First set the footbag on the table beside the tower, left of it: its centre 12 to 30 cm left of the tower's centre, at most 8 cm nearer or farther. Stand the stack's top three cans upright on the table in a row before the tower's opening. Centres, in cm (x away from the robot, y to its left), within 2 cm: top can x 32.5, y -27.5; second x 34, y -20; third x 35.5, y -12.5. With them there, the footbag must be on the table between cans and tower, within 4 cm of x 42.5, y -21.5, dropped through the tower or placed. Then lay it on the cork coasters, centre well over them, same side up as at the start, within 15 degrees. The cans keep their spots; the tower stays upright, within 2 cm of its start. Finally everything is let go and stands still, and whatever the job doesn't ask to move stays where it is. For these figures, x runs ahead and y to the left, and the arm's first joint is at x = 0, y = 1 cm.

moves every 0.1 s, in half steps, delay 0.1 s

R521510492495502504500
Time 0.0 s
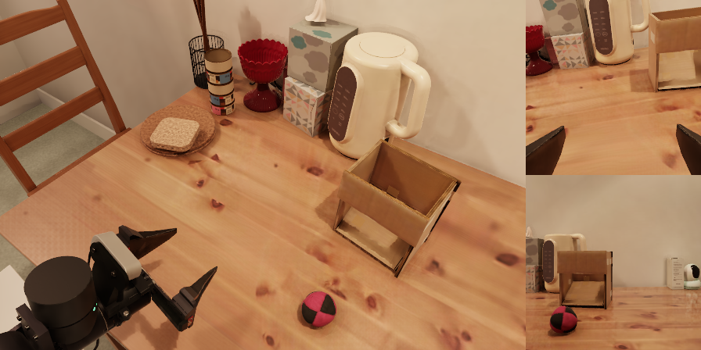C545 R470618325566521572572509431087

R541520482492504506500
R558526478487504509500
R566526479482504513500
R580524474476506515494
R591524468473508517494
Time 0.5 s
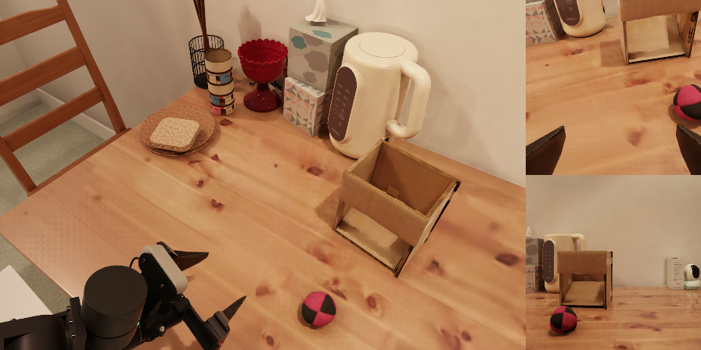C545 R483627318568540562564509424085

R597532464471510518494
R599540462471510521500
R581534468477506517500
R563528474485504511500
R529518486493500508500
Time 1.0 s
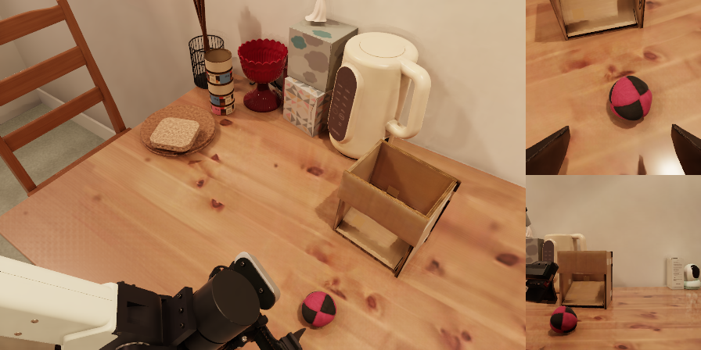C545 R504636309563563545556503417079

R508508497
hold
R498502504
R498502504
R498502504
hold
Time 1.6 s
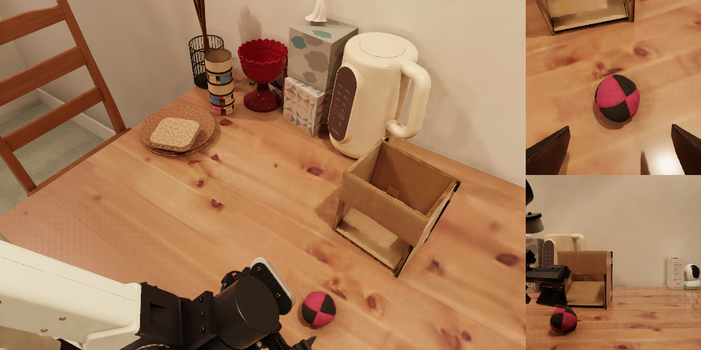C545 R507637308562565544556503417079

hold
hold
R513514511
R526528518
R544540527
R555544531501504494500
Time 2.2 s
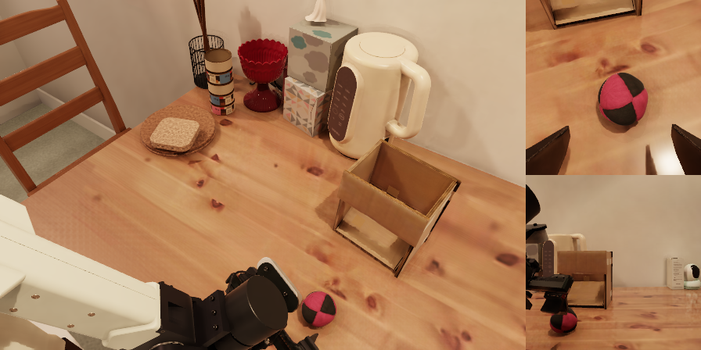C545 R509642311560566545558504418079

R551538529501504494500
R547530523501504494500
R532520514
R520512507
R511504502500504497460
